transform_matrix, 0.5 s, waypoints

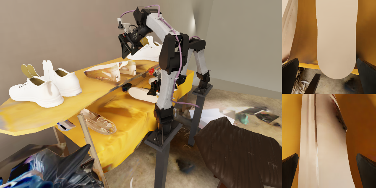R 300 -20 70, 93 17 -32, 16 -99 -5, 87. L 310 217 398, 73 13 -67, 16 -99 -2, 87. Camera -270 870 615, 53 -71 -47, -80 -60 0
right matrix: 0.324 0.161 0.932 0.300 0.008 -0.986 0.168 -0.020 0.946 -0.047 -0.320 0.070; gripper: 0.087
left matrix: 0.662 0.159 0.732 0.310 0.094 -0.987 0.129 0.217 0.743 -0.017 -0.669 0.398; gripper: 0.087

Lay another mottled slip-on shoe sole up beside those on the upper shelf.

right matrix: 0.363 0.194 0.911 0.305 0.009 -0.979 0.204 -0.020 0.932 -0.066 -0.357 0.049
left matrix: 0.657 0.161 0.736 0.307 0.106 -0.987 0.120 0.212 0.746 -0.001 -0.666 0.403
